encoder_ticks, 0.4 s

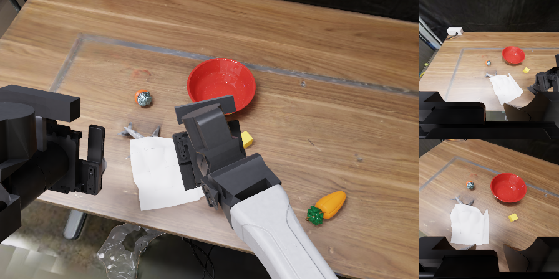R joints 38 118 103 -37 7 8, 411 58 120, 56 28 -78, 46 -89 1, 65. L joints 1 72 71 -41 0 1, 335 258 219, 74 2 -67, 2 -100 -2, 74. Camera 155 3 751, 45 10 -89, 22 -98 0
2485,3394,3225,1627,2130,2144,65,2061,2864,2851,1581,2044,2058,74

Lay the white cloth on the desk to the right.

2490,3452,3251,1606,2119,2148,65,2061,2864,2851,1581,2044,2058,74
